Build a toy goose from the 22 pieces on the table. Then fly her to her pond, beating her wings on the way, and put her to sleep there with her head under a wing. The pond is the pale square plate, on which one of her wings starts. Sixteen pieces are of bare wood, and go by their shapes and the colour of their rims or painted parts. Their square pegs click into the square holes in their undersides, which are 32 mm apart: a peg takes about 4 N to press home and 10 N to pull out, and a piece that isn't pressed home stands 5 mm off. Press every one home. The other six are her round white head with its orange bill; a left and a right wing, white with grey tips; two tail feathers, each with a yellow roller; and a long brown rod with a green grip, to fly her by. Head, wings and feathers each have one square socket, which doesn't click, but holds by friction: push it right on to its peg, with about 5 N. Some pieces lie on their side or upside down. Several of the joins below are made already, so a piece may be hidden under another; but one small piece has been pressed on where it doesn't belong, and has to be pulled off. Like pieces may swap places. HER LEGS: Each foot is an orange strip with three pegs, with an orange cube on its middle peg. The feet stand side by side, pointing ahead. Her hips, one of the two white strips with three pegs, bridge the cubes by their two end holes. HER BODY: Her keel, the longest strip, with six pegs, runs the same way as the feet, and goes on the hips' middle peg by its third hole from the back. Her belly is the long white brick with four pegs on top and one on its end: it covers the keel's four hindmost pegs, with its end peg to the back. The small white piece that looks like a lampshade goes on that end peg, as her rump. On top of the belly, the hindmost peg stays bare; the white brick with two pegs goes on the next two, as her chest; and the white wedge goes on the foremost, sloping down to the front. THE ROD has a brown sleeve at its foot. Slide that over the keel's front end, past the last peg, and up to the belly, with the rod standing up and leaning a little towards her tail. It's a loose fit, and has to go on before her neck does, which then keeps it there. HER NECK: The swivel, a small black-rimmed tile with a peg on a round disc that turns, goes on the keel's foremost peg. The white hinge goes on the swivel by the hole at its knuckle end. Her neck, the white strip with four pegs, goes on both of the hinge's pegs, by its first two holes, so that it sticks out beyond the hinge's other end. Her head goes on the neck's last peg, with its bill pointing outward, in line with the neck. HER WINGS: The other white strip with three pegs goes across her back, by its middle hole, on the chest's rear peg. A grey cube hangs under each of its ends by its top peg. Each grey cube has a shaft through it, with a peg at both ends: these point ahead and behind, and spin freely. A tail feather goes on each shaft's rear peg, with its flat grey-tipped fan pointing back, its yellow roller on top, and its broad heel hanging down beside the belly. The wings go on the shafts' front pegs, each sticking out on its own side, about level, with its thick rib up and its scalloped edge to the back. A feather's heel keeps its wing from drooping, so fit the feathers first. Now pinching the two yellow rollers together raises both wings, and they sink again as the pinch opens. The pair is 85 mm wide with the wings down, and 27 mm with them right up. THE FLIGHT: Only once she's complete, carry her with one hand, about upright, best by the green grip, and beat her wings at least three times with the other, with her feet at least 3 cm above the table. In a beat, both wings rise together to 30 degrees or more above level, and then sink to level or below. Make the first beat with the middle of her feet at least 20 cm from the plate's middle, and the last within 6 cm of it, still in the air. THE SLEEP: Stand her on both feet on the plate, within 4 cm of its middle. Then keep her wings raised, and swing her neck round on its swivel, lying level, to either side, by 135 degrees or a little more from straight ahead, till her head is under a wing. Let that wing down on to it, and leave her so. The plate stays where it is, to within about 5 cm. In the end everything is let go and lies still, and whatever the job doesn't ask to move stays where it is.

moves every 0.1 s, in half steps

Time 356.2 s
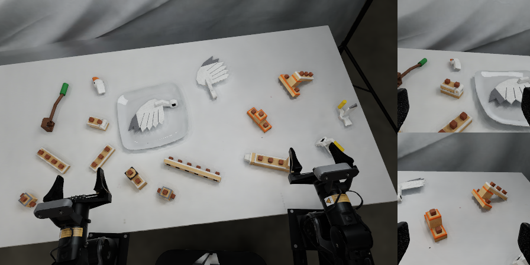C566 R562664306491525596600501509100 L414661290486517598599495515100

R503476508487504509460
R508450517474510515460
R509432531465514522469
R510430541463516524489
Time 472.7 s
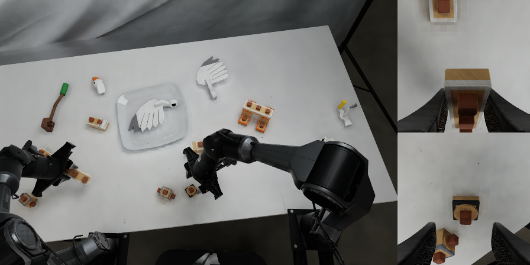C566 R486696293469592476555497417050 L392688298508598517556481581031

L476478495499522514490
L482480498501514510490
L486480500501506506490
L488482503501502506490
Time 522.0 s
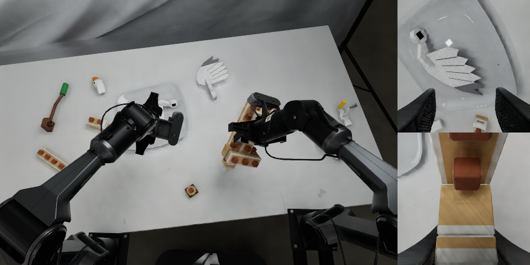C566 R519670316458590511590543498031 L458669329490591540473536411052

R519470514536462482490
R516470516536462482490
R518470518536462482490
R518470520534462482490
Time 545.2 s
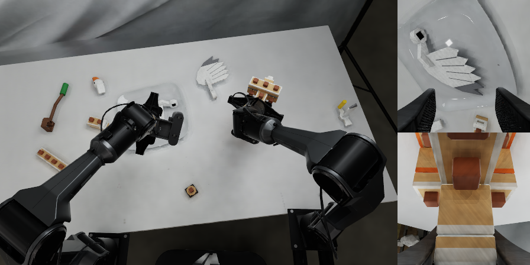C566 R539684349529570565410497543031 L458669329490591540473537411052

R507556475484504500490
R507556475484502500490
R507554475484502500490
R507554475484502500490
R507554477484502500490
R507554477484502500490
R507554475484502500490
R507554475484502500490
R507554475484502500490
R507554477484502500490
R507554477484502500490
R503526488492500499490
R502498500500498500490
R501490506502498498490
R502496502502500500521
R502496502500500500521
R502498502500500500518
hold
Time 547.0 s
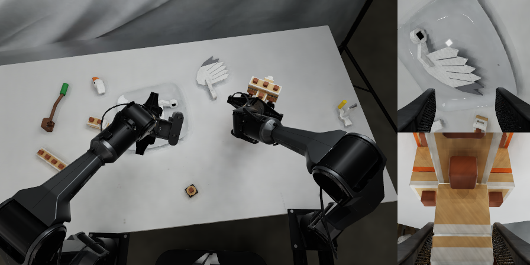C566 R539684349528570566409497542051 L458669329490591540473537411052

R504498500
R504498500
R504498498
R492480477
R483464454498502502500
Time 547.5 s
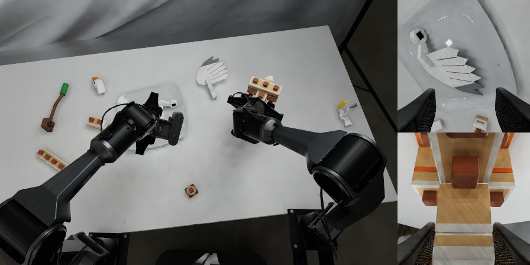C566 R538683348528570565409497542051 L458669329490591540473537411052

R485464456
R483454452498504502500
R483444450500506502500
R482436446500508502500
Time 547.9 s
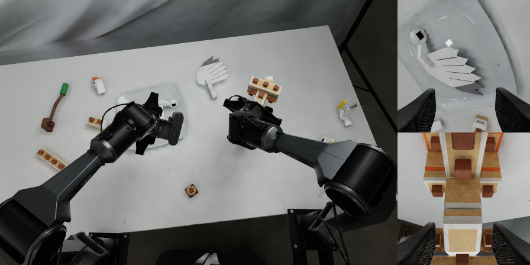C566 R535676341528571565410497543051 L458669329490591540473537411052

R493442467502518514500
R509452491503528525500
R519460508507536531500
R525462515509540533500
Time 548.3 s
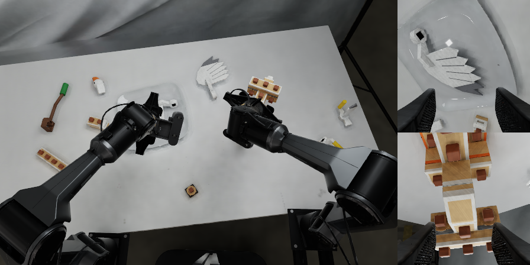C566 R534669340528573563417485553051 L458669329490591540473537411052

R524462517509540533500
R524462517510540535500
R524460517510538535500
R524460517510538535500
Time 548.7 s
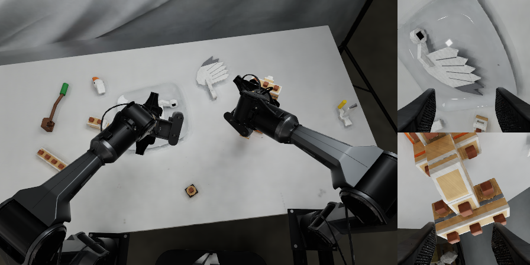C566 R537664343527574561433469567051 L458669329490591540473537411052

R527462515510538535500
R527464513508540535500
R531468511508540535500
R533472510506540535500
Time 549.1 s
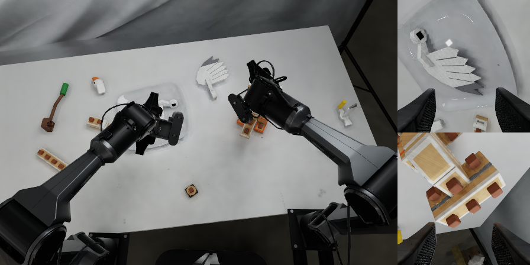C566 R540659347526576560455455577051 L458669329490591540473537411052

R536476506506540535500
R536480506506542535500
R534484504504542535500 L530500503499488490500
R536486502505542533500 L559500508500476480500
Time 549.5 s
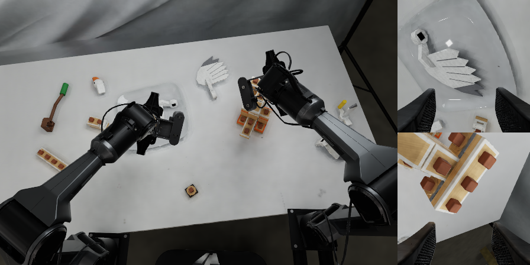C566 R546657349525579556481447583051 L460668329491591541476538411052

R536488500505542533500 L581500513499464474500
R536490498505542533500 L585504511497460472500
R537490496503544532500 L584508509495458471500
R537492496503544530500 L584508507495458471500
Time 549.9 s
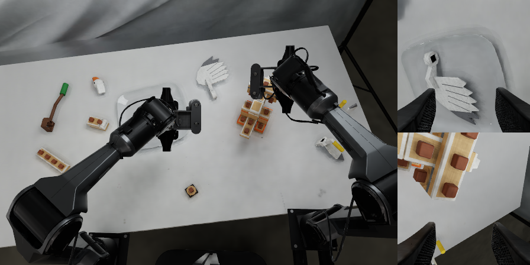C566 R551657350525582551508445583051 L473668331498592540501540408052

R537494494503544530500 L584508507493458469500
R535496492503544530500 L584508507493458469500
R535496492503544530500 L584506509493456471500
R533496491503544530500 L584506509495456471500
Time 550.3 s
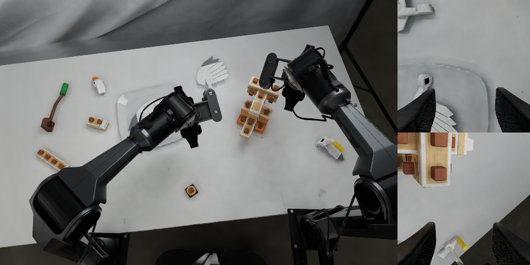C566 R557657350525586546535448578051 L487669333504592539528536411052

R533498489503544530500 L584506509495458471500
R533498489503544530500 L584506509495458471500
R532500487503544530500 L586506509495458469500
R532504487501544528500 L586506509495458469500
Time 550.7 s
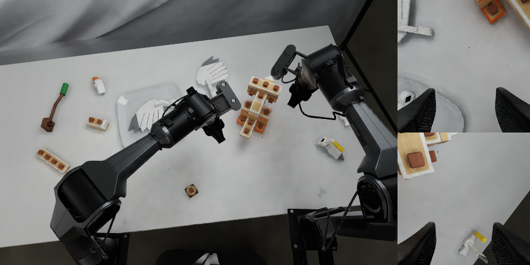C566 R563657349522589541560455566051 L500669334511591540553529420052

R530504485501544528500 L584506509495458469500
R530506485501544528500 L585504511495458471500
R518504486500532520500 L557504508496472479500
R516504486500528518500 L550504507496474481500
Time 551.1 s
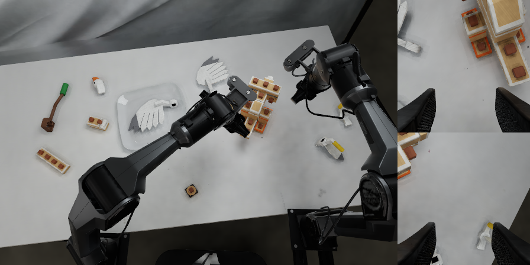C566 R568658349519591538577462551051 L512670335516590541571519432052

R514504485500526518500 L546504507496476483500
R516506484500528518500 L551504508498474484500
R509504487499520514500 L536506504497482490500
R505502488499518512500 L530506503497484490500
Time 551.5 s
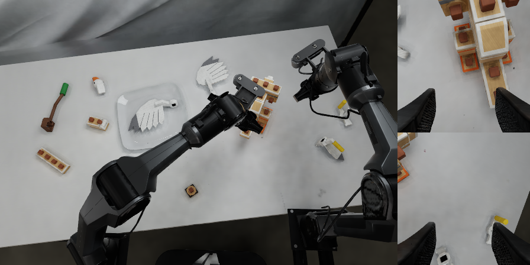C566 R570659348517592535585468541051 L519670336519589542580511441052

R505502488499516510500 L523504507499486492500
R505502488499516510500 L523504507499486492500
R505502490499514510500 L522504504499488494500
R503502488499512510500 L518504504498490496500
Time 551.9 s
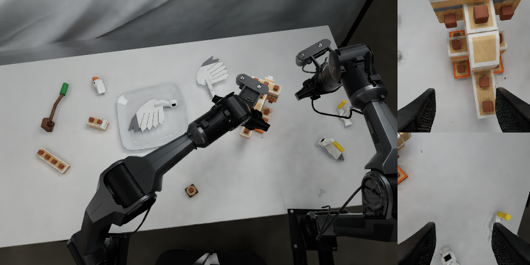C566 R572659348517593534589471535051 L523670336521588543584506446052

R503502488499512508500 L515504506498490496500
R503502488499512508500 L515504506500490496500
R501502490499512508500 L515504506500490496500
R501500490499508506500 L510504505500494498500
